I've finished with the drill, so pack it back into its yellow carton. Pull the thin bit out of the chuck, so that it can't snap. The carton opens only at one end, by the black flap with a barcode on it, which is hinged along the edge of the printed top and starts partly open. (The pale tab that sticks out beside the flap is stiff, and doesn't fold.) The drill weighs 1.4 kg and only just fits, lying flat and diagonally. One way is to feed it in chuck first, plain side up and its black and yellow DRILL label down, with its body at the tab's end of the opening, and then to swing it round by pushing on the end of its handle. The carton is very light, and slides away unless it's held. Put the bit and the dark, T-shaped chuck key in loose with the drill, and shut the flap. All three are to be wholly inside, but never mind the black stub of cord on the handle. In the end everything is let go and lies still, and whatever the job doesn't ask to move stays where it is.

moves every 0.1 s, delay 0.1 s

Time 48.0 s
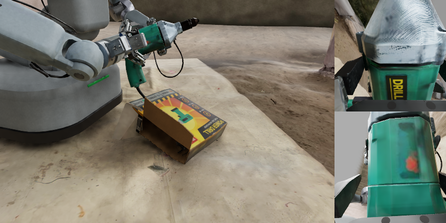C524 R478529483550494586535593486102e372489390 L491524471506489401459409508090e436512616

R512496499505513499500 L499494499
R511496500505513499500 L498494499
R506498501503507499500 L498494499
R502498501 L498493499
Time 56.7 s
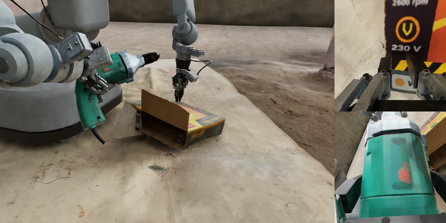C524 R454547432531532590543579457089e372461379 L511607520492599493434489426021e514467591

R499518491489495494490
R499522489487495493490
R499522489487494492490
R499522489487494493490
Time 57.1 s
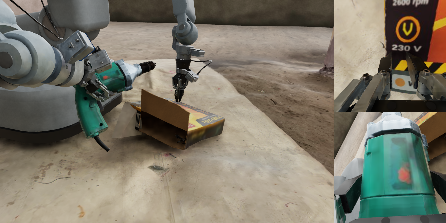C524 R452555428528542586553568449089e373461379 L512607520492599493434489426021e514467591

R500522490487494493490
R499523490486494493490
R499522491487494492490
R498523492487493493490
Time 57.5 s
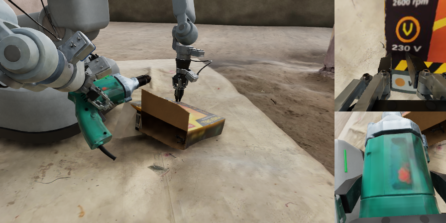C524 R452564423525555579564552443089e373461379 L512607520492599493434489426021e514467591

R497526492487493493490
R500526494487494493490
R502526495487494492490
R501527497487494492490
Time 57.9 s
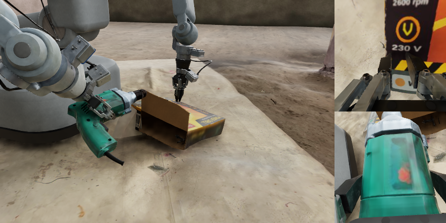C524 R451574419524567570574535442089e373462379 L512607520492599493434489426021e514467591

R501528498488494493490
R503529499488494493490
R505530499487494492490
R507527501488494492490
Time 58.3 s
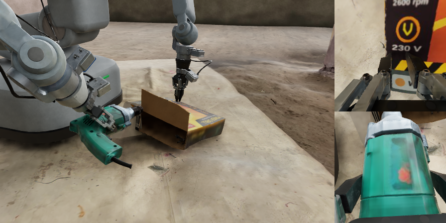C524 R451586417524576560582517445089e372465380 L512607520492599493434489426021e514467591

R507525504490494493490
R510522510492496494490
R514519514494498495490
R517514520496499496490
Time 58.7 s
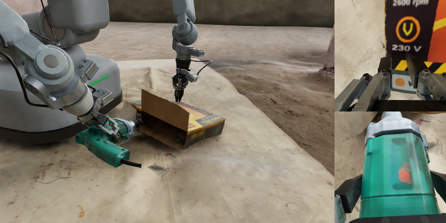C524 R453596419526582551586504450089e372472382 L512607520492599493434489426021e514467591

R518512525498499497490
R520509526
R520508526
R519506524
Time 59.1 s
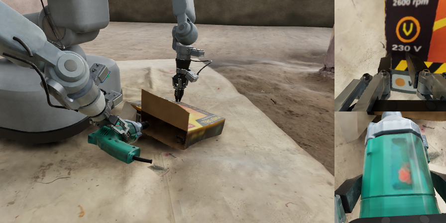C524 R459602428527582550587502450089e373481385 L512607520492599493434489426021e514467591

R518505524e504523511
R518504523e504522511
R519503522
R517501516
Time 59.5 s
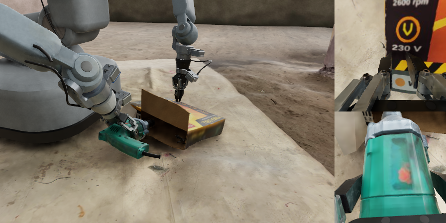C524 R464604438526583550587502451089e375489389 L512607520492599493434489426021e514467591

R512501512
R507500506
R505500502
R505499500
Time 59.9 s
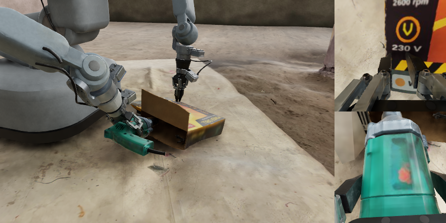C524 R466605442527582550587502451089e376493390 L512607520492599493434489426021e514467591

R505499499
R505499499
R505499499
R505499500
R505499500
R504500500
R503500500
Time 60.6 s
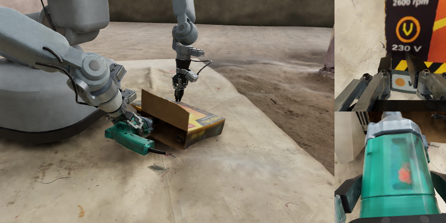C524 R467605442527582550587501451089e376493390 L512607520492599493434489426021e514467591

R503500500
R503500500 L500502499
R503500500
R503500500
R502500500
hold
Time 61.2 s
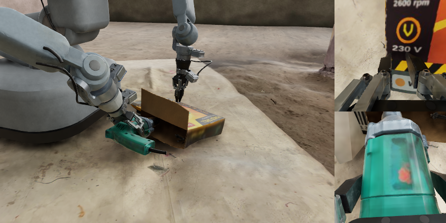C524 R467605442528582549587501450089e376493390 L512608520492599493434490426021e514467591

L499501499
L499503499
L499504499
L499505499
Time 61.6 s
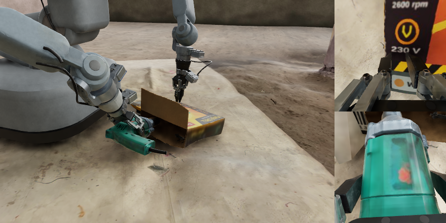C524 R467605442528582549587500450089e376493390 L512608520492599493434490426020e514467591

L499505500
L499502500
Le500498501
L499500501
L500499501
L499500500
L499502500
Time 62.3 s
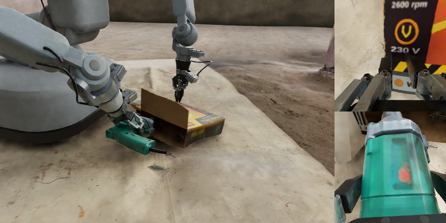C524 R467605442528582549587500450089e376493391 L512608520492599493434490426020e514467591

R501501502 L499504500
R502501504 L499505500
R503502506500501501490 L499505500
R504503506 L499502500
R505502508 L499500501
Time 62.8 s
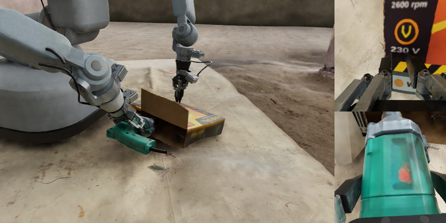C524 R468605444528582549587501450089e377494391 L512609520492599493434490426019e514467591

R505502508 L500499501
R505502507
R506502507 L499501501
R506502507 L499503500
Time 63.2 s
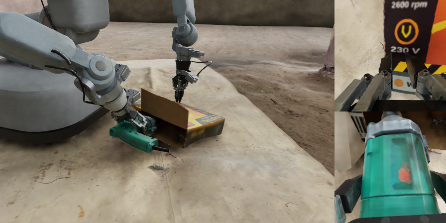C524 R469606447528582549587501450089e378496392 L512609520492599493434489426019e514467591

R505502507 L499505500
R505503506 L499506500
R505503507 L499504500
R506502507 L499501501
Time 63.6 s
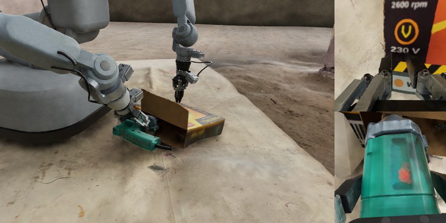C524 R471607451528582549587501450089e379499394 L512609520492599493434489426019e514468590

R505502506 L499499501
R506503506
R506503507 L499501501
R506502507 L499503500
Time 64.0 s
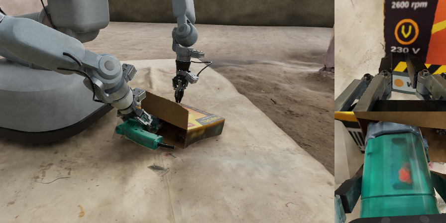C524 R473608454528582549587501450089e381501396 L512609520492599493434490426019e514468591

R505502506 L499504500
R506502507 L499505500
R506502507 L499504501
R506502507 L499502501
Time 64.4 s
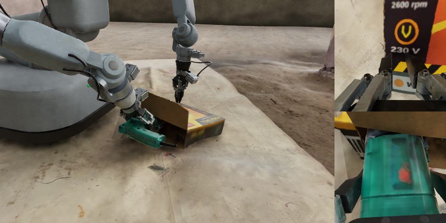C524 R475608457528583549587501450089e382504397 L512609520492599493434489426019e514468590

R507502507 L499500501
R507502508 L499498501
R506502507
R504501504 L499501500
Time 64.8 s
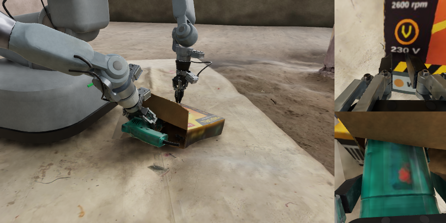C524 R477609460528583549587501450089e384506399 L512609520492599493434490426019e514468590

R504501504 L499503500
R505502504 L499505500
R505502505 L499505500
R504502505 L499504500
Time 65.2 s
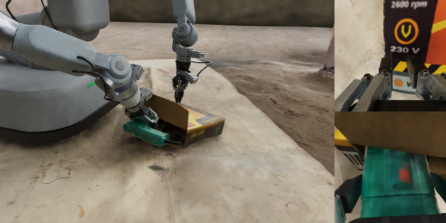C524 R478610462528582549587501450089e385507400 L512609520492599493434489426019e514468590

R505502505 L499502500
R503501503 L499500500
L500498501e498506501
L500497501e498506501
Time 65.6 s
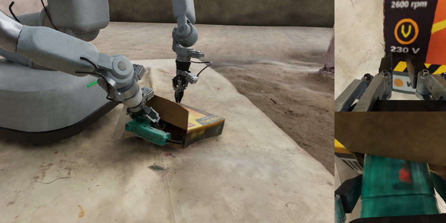C524 R479610464528582549587501450089e386509401 L512609520492599493434490426019e514468590

L499500500e499505499
L498502498e500504497
L498504499
L499505499
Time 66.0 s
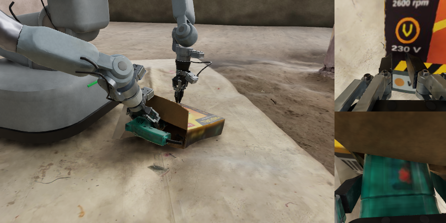C524 R479610464528582549587501450089e386509401 L511609520492599493434490426019e514468591

L499505498
L499503498
L499501499
L500499499
R500500500500500500514 L500497499
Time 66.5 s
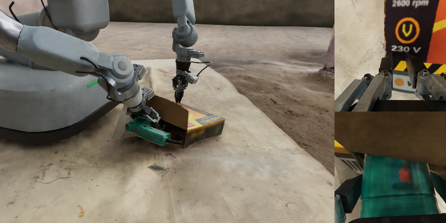C524 R479610464528583549587501450089e386509401 L511609520492599494434490426019e514468591

R500500499500500500514 L500498499
R500500499500500500512 L499501499
R495505497499500501505 L499504500
R495504496 L499506500
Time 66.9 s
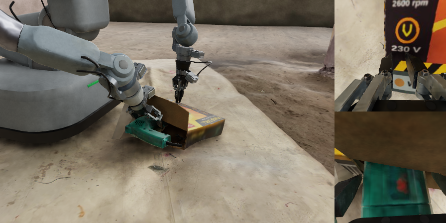C524 R481609464529582550587500450100e386509401 L512609520492599493434490426019e514468591

R494505496 L499505499
R494505496 L499504499
R494505496 L499501499
R494505496 L499500499
R494504497 L500498499
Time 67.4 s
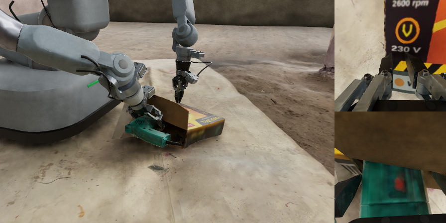C524 R481609464529582550587500450101e386508400 L511609520492599493434490426019e514469591

R496503498 L500498499
R498502498 L500499499
R496494495 L499502499
R494486492 L499503500
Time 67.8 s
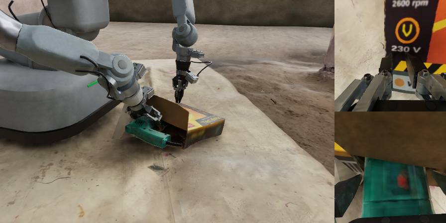C524 R480609463528582549587500450101e386507400 L512609520492599493434490426019e514468591

R492477488 L499504500
R491472488 L499505499
R490471484501501499500 L499504499
R490472483502502498500 L499502499
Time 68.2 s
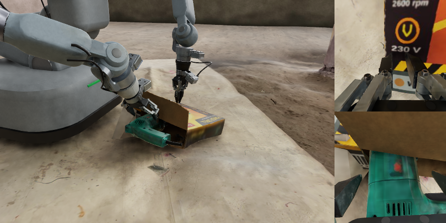C524 R478601459528582549587500450101e383502396 L511609520492599493434490426019e514469591

R488481474505507494494 L499500499
R488488467508511490494 L500498499
R482497459509514490488 L500498499
R483500457509515489491 L500499499
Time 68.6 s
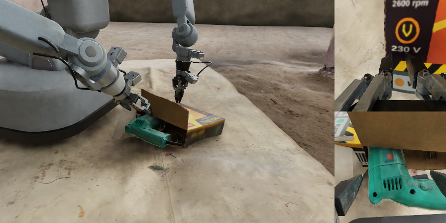C524 R475591450541575553582496442097e372490391 L512609520492599493434490426019e514469591

R488512463508514490493 L499502500
R492523469508512492500 L499503500
R497525479507510494500 L499504499
R498524482504508496500e494522519 L499505499
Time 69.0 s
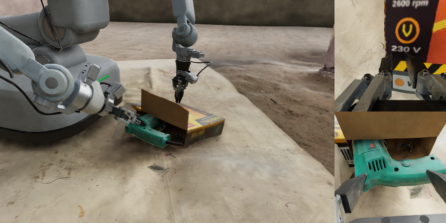C524 R472594437563557552567493426088e363486393 L512609520492599493434490426019e514468591

R499515490502504498500 L499504499
R497508495 L499502499
R498503498 L499500499
L500498499
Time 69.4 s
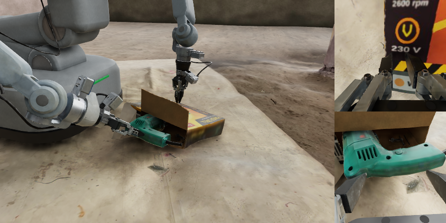C524 R472599434567554550563493423088e361491397 L512609520492599493433490426019e514469591

L500497499e498505501
L500499499e498505500
L498503500e499505498
L498505501
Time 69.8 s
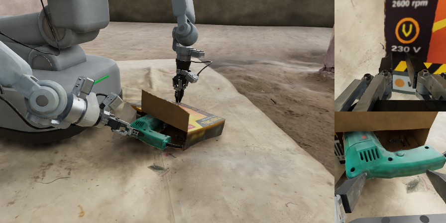C524 R472599434567554550563493423088e361491397 L512608520492599493434489426019e513469592

L498505501
L499504499
L499503499
L499503499
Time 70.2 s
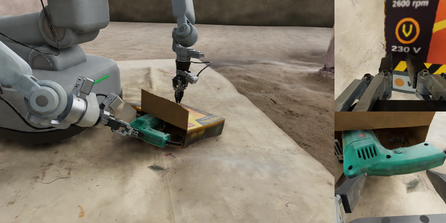C524 R472599434567554550563493423088e361492398 L512609520492599493434490426019e513469592

R501505503500500499500 L499501499
R503511506501499497500 L499500499
R505514509501498497500 L499499499
R506515508501498497500 L499499499
R507509507501498498500
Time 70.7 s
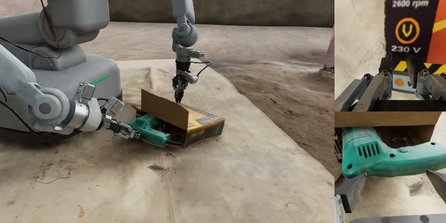C524 R474603437568551553565492424088e363496400 L512609520492599493434490426019e513469592

R505505505 L499501499
R506501505500498501500 L499503499
R506500507 L499504499
R507499506500498500500 L499505499
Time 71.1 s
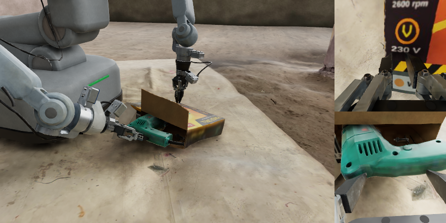C524 R475606439567551554567492426088e365499401 L512609520492599493434490426019e513469592

R506500507 L499504500
R507500507501498500500 L499501500
R507500507501497500500 L499500500
R509500507501497501500 L499498500
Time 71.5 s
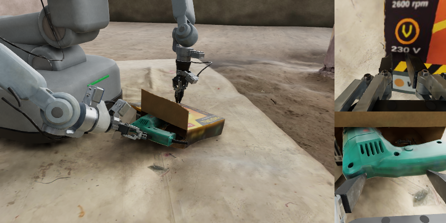C524 R477606441565551556569492428088e367501402 L512609520492599493434490426019e513469592

R510501509501496501500
R512501512501496500500 L499501500
R512501513501495500500 L499504500
R513502513502495501500 L498505500
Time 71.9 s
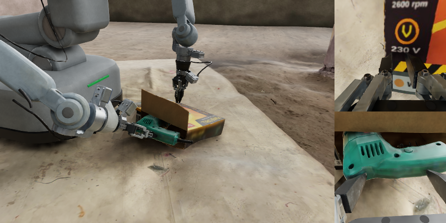C524 R481606444562551560573493432088e372504402 L512609520492599493434490426019e513469592

R514503513502494501500 L498505500
R514504513502494501500 L498503500
R513504513503495500500 L498501500
R513504513503495500500 L499499501
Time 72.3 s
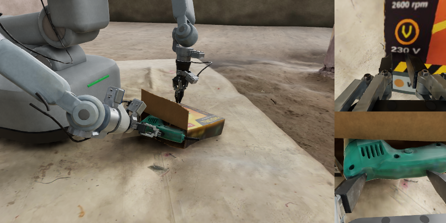C524 R487607448556549566578496437088e379509404 L512609520492599493434490426019e513469592

R513505513503495501500 L499498501
R514504513503494501500 L499500500
R514504513503495500500 L498502500
R513504513503495500500 L498504500
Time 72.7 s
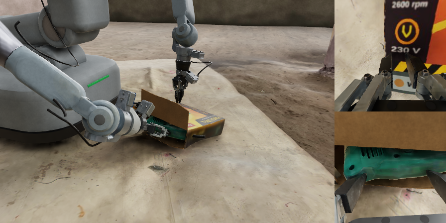C524 R492609453550547573582499443088e388513406 L512609520492599493434490426019e513469592

R513505513503495500500 L498506500
R513504512503495501500 L498506500
R511504511503496501500 L499503501
R509503509502497500500 L500500500
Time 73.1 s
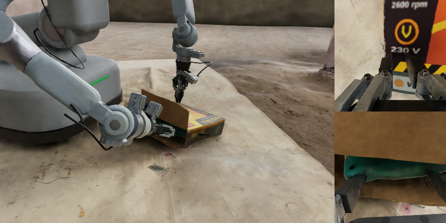C524 R497610458545544578586502450088e397517409 L512609520492599493434490426019e513469592

R508503507502497500500
R507503507502497501500 Le498503503
R508502507
R507501506501499500500
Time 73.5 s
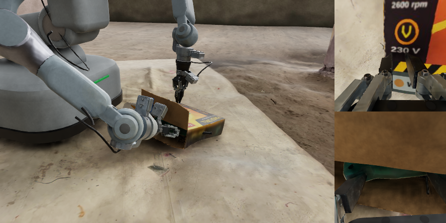C524 R499611461541542581588503453088e403519411 L512609520492599493434490426019e513470592

R505501505501498500500
R500498497500499501500
R497494491499501502500
R491488479497501503500
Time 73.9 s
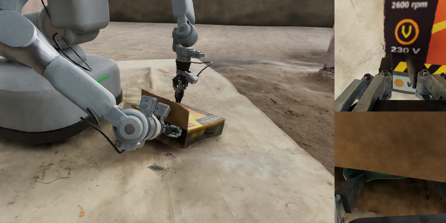C524 R500611461539543582589505455088e405519411 L512609520492599493434490426019e513470592

R488485474495502503500
R491486478496501502500
R492488485498501502500
R494489486498501502500
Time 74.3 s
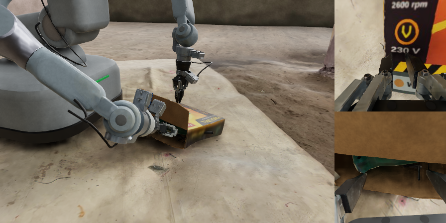C524 R496607452539548578588506453088e399514405 L512609520492599493434490426019e513470592

R493491484497501502500
R496492489
R497493491499501501500e492497497
R497495493
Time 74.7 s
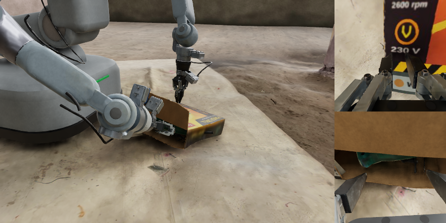C524 R494604447538552577588506452088e395511402 L512609520492599493434490426019e513470592

R497496493499501501500
R497497494
R498496493498500501500
R498496493
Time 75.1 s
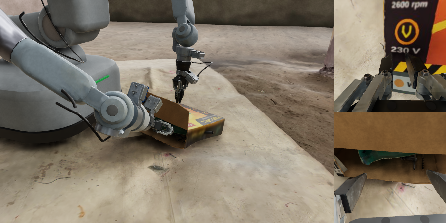C524 R492602445538553576587507451088e393510401 L512609520492599493434490426019e513470592

R498496494
R499497497
R500498499
hold
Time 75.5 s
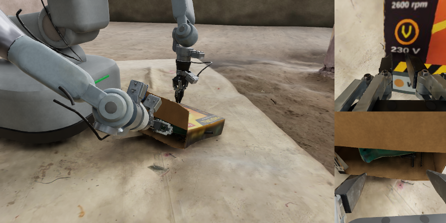C524 R492601443537554575587507451088e392509399 L512609520492599493434490426019e513470592

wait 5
R498493501497502501500
R496486502495504503500
R493467508490506504500
R491452513486508506500
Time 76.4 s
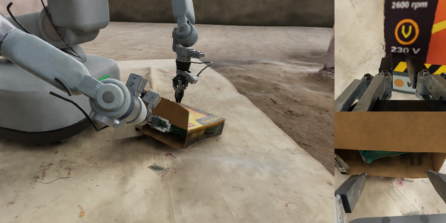C524 R491599442539558572585508448088e389506398 L512609520492599493434490426019e513470592

R491444519487507505500
R494446522489506504500
R504455525492504502500
R515459528496501500500
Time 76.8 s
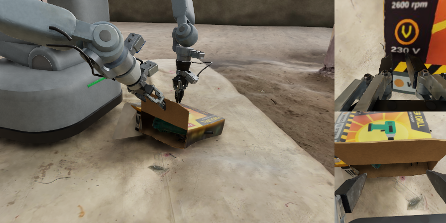C524 R487581445540575553576505436088e378494391 L512609520492599493434490426019e513470592

R521474528
R522486525
R519505525
R520515524
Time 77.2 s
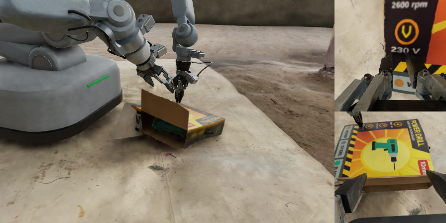C524 R494571456541577550576503435088e383498392 L512609520492599493434490426019e513470592

R511525514e516512506
R503527504e508504502
R494525493
R490520489
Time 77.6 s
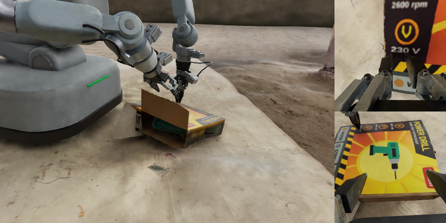C524 R498579461541576551576503435088e388502394 L512609520492599493434490426019e513470592

R481516479
R475513471
R474518468
R476524471
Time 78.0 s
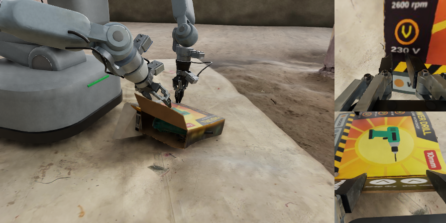C524 R490584453541576551576503435088e382498392 L512609520492599493434490426019e513470592

R481534478
R486540483
R493544495
R499546503
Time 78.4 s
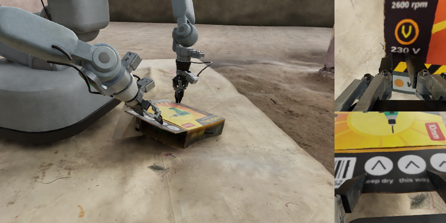C524 R484595446541576550576502435088e379496392 L512609520492599493434490426019e513470592

R508539513
R514533516
R515520516
R512511512
